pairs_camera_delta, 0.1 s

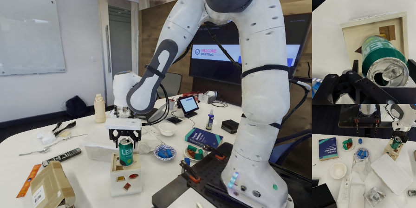R -140 199 706, -4 94 34, -100 -4 -2, 76. Camera 650, 4 -94 -34

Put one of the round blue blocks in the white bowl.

position x=+2 y=-1 z=+0 rotation rx=+0.1 ry=+0.0 rz=-0.1 grip=-1
